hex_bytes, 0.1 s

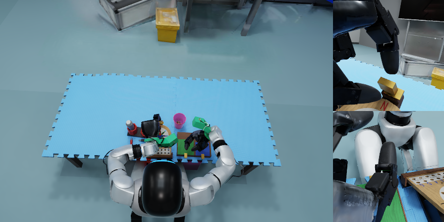R 134 954 368, -54 2 -84, -63 65 42, 33, tips 5 66 126, 2 107 120, -42 46 51. L -19 944 501, 26 74 62, -3 64 -76, 27, tips -5 -71 128, -6 -105 123, -46 -48 60. Camera 1105, 2 85 52, 100 -2 0

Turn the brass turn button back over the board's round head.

80080080080080080095F80080080080080080080080080080680781F800800800A92800800800800800800800800800
